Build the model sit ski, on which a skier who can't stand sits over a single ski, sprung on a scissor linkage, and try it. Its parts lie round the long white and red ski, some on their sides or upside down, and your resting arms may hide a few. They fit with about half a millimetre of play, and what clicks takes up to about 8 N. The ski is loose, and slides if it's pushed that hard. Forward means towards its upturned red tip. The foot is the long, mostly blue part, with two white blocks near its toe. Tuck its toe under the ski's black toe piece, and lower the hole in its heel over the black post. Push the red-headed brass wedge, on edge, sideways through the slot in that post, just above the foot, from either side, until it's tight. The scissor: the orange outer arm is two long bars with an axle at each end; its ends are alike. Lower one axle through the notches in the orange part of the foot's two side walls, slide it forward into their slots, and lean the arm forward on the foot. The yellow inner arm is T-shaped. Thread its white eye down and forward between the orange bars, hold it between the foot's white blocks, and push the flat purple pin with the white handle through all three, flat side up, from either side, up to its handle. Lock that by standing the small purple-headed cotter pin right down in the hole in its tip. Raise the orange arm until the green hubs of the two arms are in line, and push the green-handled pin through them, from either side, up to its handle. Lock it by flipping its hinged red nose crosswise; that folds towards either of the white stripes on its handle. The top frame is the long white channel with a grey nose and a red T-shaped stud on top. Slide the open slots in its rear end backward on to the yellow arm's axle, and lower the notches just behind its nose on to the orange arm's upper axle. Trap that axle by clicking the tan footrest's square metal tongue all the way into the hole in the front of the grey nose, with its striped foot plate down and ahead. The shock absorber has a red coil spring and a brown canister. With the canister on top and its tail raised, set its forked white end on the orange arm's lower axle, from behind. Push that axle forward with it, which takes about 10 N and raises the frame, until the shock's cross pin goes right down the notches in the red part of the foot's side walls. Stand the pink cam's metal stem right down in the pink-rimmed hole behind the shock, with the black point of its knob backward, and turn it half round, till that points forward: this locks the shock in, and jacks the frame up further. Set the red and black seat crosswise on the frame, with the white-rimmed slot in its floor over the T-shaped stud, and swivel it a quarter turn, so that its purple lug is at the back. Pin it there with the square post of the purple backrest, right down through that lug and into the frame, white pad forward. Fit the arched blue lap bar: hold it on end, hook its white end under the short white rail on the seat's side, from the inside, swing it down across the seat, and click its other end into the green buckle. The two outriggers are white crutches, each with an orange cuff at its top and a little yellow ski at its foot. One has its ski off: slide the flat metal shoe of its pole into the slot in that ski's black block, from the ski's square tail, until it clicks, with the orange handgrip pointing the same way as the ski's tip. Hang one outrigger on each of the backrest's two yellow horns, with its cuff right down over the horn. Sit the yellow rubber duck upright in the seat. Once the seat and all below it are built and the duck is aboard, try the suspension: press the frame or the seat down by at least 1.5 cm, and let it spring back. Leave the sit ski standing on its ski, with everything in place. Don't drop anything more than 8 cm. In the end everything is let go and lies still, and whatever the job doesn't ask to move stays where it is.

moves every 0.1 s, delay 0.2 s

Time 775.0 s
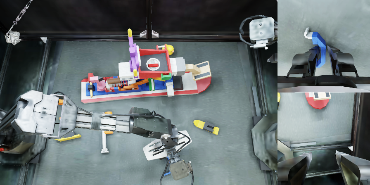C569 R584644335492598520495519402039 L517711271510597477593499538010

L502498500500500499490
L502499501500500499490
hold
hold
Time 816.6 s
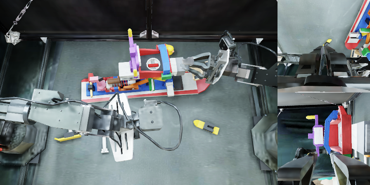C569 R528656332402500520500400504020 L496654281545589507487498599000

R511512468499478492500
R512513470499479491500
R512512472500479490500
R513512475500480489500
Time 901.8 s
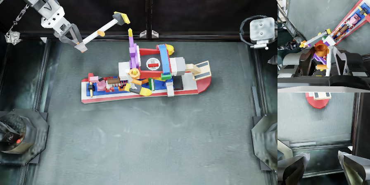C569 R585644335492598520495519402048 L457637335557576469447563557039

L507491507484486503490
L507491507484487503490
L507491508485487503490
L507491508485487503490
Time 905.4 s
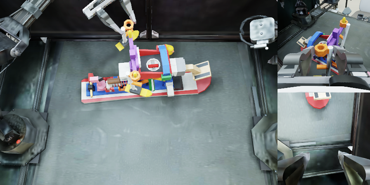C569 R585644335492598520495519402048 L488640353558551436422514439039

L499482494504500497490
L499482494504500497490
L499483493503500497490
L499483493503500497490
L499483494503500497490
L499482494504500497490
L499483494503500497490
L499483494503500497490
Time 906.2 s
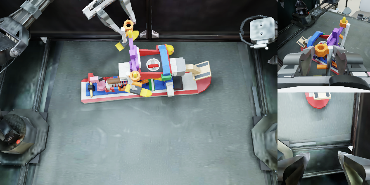C569 R585644335492598520495519402048 L488639352558551437422514439039

L498476492505500497490
L496470490506500495490
L497470490506500495490
L497475492505500496490
L499483494503500497490
L500487496
L500490497502500498490
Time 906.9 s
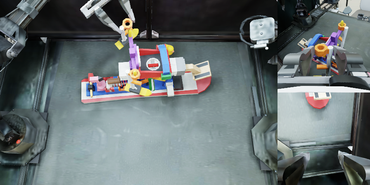C569 R585644335492598520495519402048 L488637351559552438422516440039

L500493499501500499490
L501494498
L501494499
L501491499
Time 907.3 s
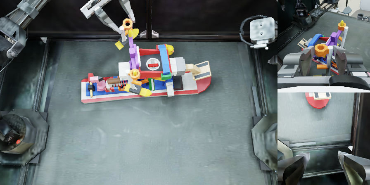C569 R585644335492598520495519402048 L488637351558551437421516440039

L500490498
L500490498
L501490498
L500490498
L500490498
L500490498
L500490498
L500490498
L501489498
L500491498
L500491498
L500490498
L500490498
L500491499
L500491499
L500490499
L500490498
L500489498
L500490499
L500491499
L500490498
L500490499
L500490499
L500490499
L500491499
L500490499
L500490498
L500490499
L500491499
L500490497
L501490496
L502489495501499498490
L502489494
L501488494
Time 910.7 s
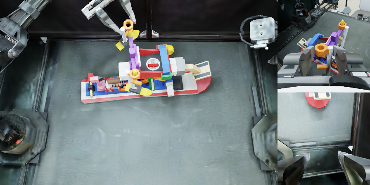C569 R585644335492598520495519402048 L489638351558551437421516440039

L500487493501500497490
L499486494
L499486495
L498486496
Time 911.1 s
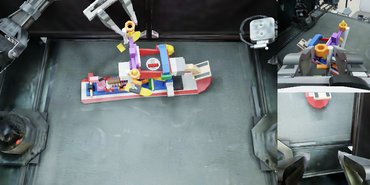C569 R585644335492598520495519402048 L489638350558550436421515440039

L498487496
L498487496
L498486496502500498490
L498486496502500498490
L498486496502500498490
L499486497502500498490
L499486497502499498490
L499485496503500497490
L499486497502499498490
L499486497502499498490
L499488497502499498490
L498491496503500497490
L498493496502499498490
L498494496502499498490
L498494497502499498490
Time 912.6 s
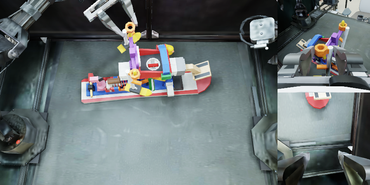C569 R585644335492598520495519402048 L489639350558550436421515440039

L498494497503500498490
L498494497502500498490
L498494497
L497494498
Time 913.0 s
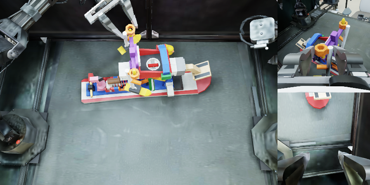C569 R585644335492598520495519402048 L489641350558550436421515440039

L498494498501499498490
L498494498
L498494498501500498490
L497495498500500498490
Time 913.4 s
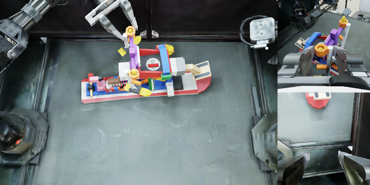C569 R585644335492598520495519402048 L489643349559549436422515440039

L498498499
L498497499
L498497499
L498496499
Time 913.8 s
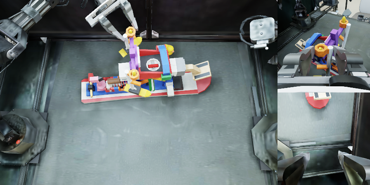C569 R585644335492598520495519402048 L489643349559547435422516440039

L498496499
L498495499
L498496499
L498495499
L498496499
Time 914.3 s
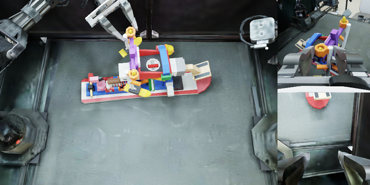C569 R585644335492598520495519402048 L489643349560547435422516440039

L498496499
L498496500
L498496500
L499496500
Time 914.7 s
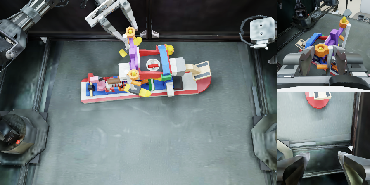C569 R585644335492598520495519402048 L489643349560547435422516439039

L498496500
L498497500497500499490
L498499501494500499490
L499501502491500499490
L498504504489499499490
L498504504490499499490
L498505504491499499490
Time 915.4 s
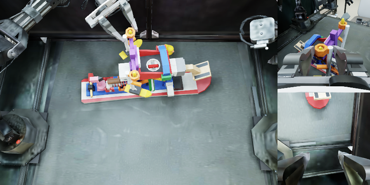C569 R585644335492598520495519402048 L489644349560542431421512439039

L499505503492499499490
L499506503492499500490
L499504503493499499490
L499503504493499499490
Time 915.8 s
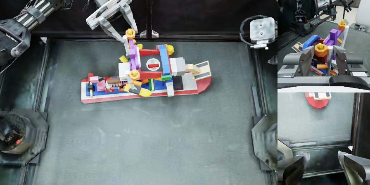C569 R585644335492598520495519402048 L489645349560535428422508438039

L499502504495499499490
L499502503497499500490
L498501502
L498501502
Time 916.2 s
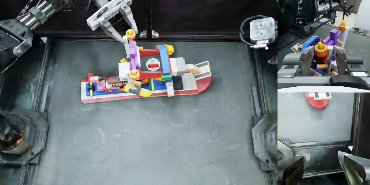C569 R585644335492598520495519402048 L489646349561531427422506438039

L499501502
L499501502
hold
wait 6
L499500501499500500514
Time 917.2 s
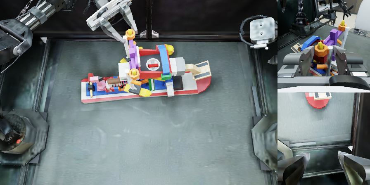C569 R585644335492598520495519402048 L489646349561531427422505437039

L500500500499500500514
L500500501500500500512
hold
hold
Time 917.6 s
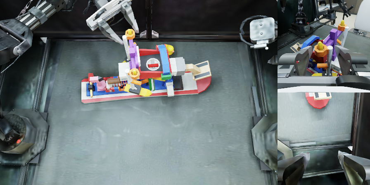C569 R585644335492598520495519402048 L489647349561531427422504437052

L500498501
L501498501
hold
hold
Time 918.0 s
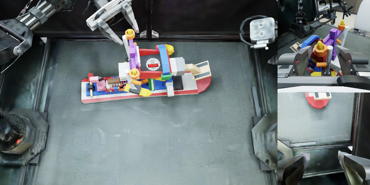C569 R585644335492598520495519402048 L489647349560531427422504437052

hold
hold
L500497500
L500497500
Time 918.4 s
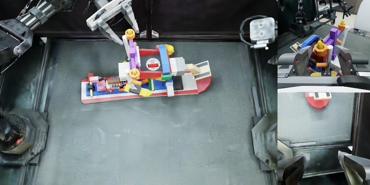C569 R585644335492598520495519402048 L489647350561531427422504437052

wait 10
R499501500 L495497505
L490494512
R489502509500500501500 L487493517
R480504517499500502500 L486495518
R472506524498499503500 L487497517
R467506526498499504500 L489497516
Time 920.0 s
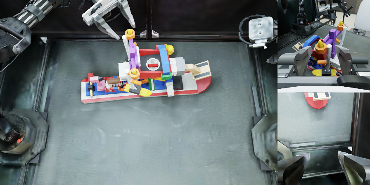C569 R582645338492598519495518402048 L485644354561531427422505437052

R467506524498499504500 L491497514
R467507524498499504500 L487497510503500503500
R466508524498499504500 L483495505508499506500
R465510524499499504500 L479492502511499507500
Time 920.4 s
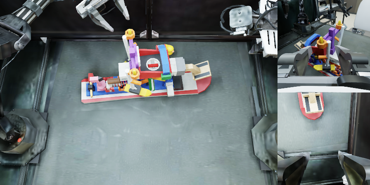C569 R572649346488598515495515401048 L481642359561532427422505437052

R474506517500499503500 L483489500510499505500
R474508516499499503500 L487492494510499505500
R470509518499500504500 L488495488511500506500
R466512521499500504500 L488496484513500508500
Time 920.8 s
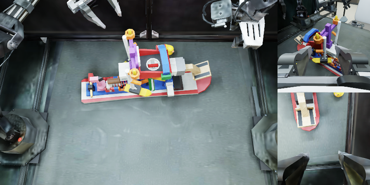C569 R563653354486598513496512401048 L475640360559544432423506437052

R474507514499500503500 L492497487510500506500
R475509514499500503500 L491499486510501506500
R471512515499500504500 L489501483511501506500
R468516517499500504500 L487501482513501507500
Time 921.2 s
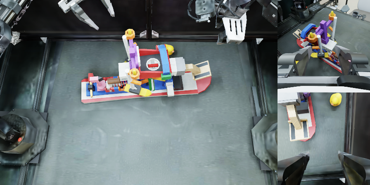C569 R555659360484598510495509401048 L470639357557556440423509436052

R475509512500500504500 L491502486509501505500
R475510511499500504500 L490503486509502506500
R473513513499500504500 L487505486510502507500
R469518515499500504500 L484504484512502507500
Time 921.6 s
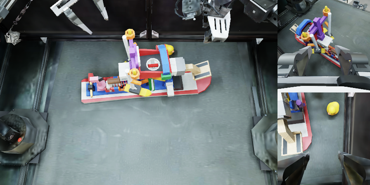C569 R547666365481598507494506400048 L466638353553566448423513437052

R475512510500500503500 L488504488509502505500
R475511510500500503500 L487505488509502506500
R473515511499500504500 L484506488511502507500
R470520512499501504500 L481506486513502508500
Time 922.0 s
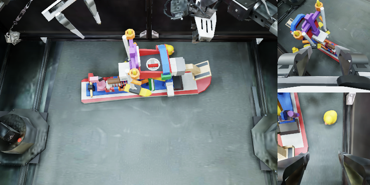C569 R539674370480598505494504400048 L460638350549576456422516440052

R477512508500501504500 L486506489509502506500
R478509507500500504500 L480508488511503507500
R477511508500501504500 L471510486515503510500
R479510508500501503500 L463509485519504512500
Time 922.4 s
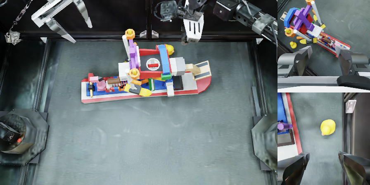C569 R532682374477597502493501400048 L454639346543584467420519443052

R481507505500500503500 L461510486520504512500
R487500502 L474510490513503509500
R491493501502500503500 L473511492513503510500
R493489500502500503500 L468512492515504511500
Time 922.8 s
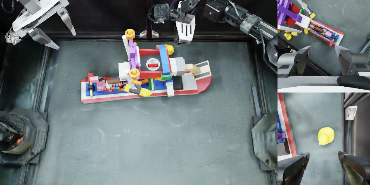C569 R527689376477597500492499400048 L442639341534593486417523449052

R495489500 L475510494511504509500
R494489499 L475510496510504509500
R495489499 L475511497510504509500
R496489500 L476511497510504509500
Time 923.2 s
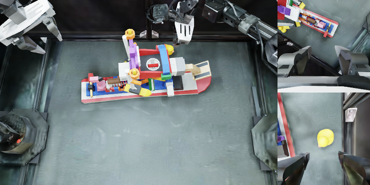C569 R527689376476597501492499400048 L432640339526597500414523455052

R495489499 L483510498507503508500
R495490499 L486510499505503507500
R495489500 L487510500505503507500
R495489499 L488510501505502506500
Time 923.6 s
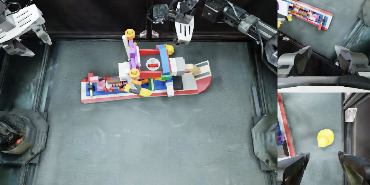C569 R527689376476597501492499400048 L425641337520597511411523460052

R496489500 L490510501504503506500
R495489499 L492509501503503506500
R495489499 L492509502502502506500
R495489499 L492510502502502506500
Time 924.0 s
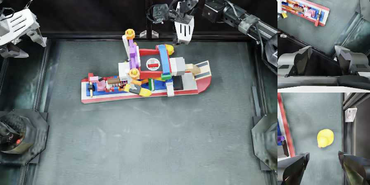C569 R527689376476597501492499400048 L421641337517597517410522462052

R496490500 L492509502502502505500
R496489500 L496508502501502505500
R495489499 L499508502500502504500
R496490499 L500509503499502504500
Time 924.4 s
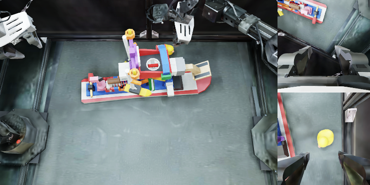C569 R527689376476597501492499400048 L418641336515597520410522463052

R496491499 L500509503499502503500
R497491499 L500508504499502503500
R497491499 L501508503499501503500
R497491499 L501508503498501504500
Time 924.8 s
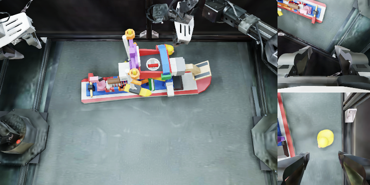C569 R527689376476597501492499400048 L418641336515597521409522464052

R497491499 L501508503499501504500
R497490499 L500509504499501504500
R497491499 L501508504498501503500
R497491500 L501508503498501503500
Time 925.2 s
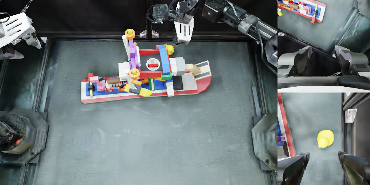C569 R526689376475597501492499400048 L418641336515597521409522465052

R498493501 L501508504498501503500
R499496501 L500509504498501504500
R500496500 L500508504499501504500
R500496500 L500508504499501504500
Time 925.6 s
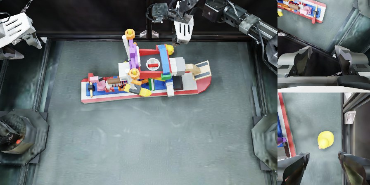C569 R526688376475597502492500400048 L418641336515597521409522465052

R500497500 L501508504498501503500
L501508504498500503500
L501508503498501503500
L500508504499501503500
L500509504498501503500
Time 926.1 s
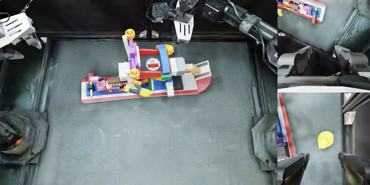C569 R526687376474597502492500400048 L418641336515597521409522465052

L500509504498501503500
L500508504498501504500
L500508504499500504500
L500508504499500504500
